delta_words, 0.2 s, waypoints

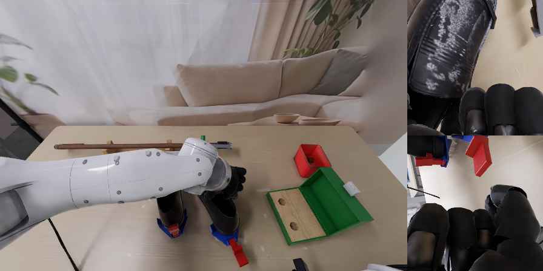R 111 561 28, -21 86 47, 93 2 37, 0, tips 3 -146 193, 15 -147 189, -4 -124 119, -5 -129 104, 21 -117 96. L 41 519 263, -40 91 9, 87 35 35, 59, tips -36 117 207, -9 187 201, -4 128 108, 4 136 94, 15 128 80. Camera 622, -1 72 70, 100 1 0

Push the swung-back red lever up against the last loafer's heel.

R right 2 down 4 away 6 tipaway 1t500500500m500500500r500500500l500500500 L left 4 down 6 near 4 tipleft 1 close 42t500500500i499501500l500500500
